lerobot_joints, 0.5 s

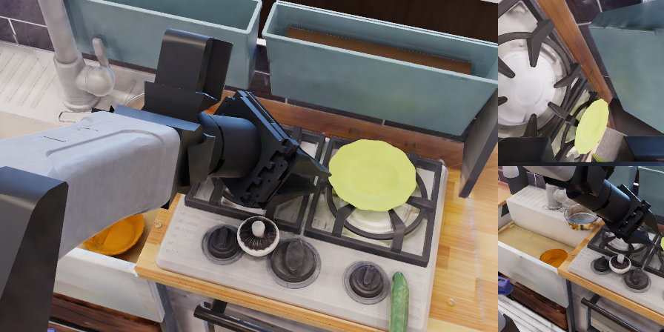R joints 0 87 42 -4 28 -62, 343 -113 91, 59 -47 -66, 51 -42 75, 20. Camera -10 -146 628, 54 16 -83, 28 -96 0
{"j1.pos": 0.1, "j2.pos": 86.8, "j3.pos": 42.1, "j4.pos": -3.8, "j5.pos": 28.0, "j6.pos": -61.6, "grip.pos": 27}

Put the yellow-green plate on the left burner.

{"j1.pos": -1.0, "j2.pos": 87.7, "j3.pos": 39.7, "j4.pos": -0.6, "j5.pos": 28.1, "j6.pos": -62.8, "grip.pos": 27}
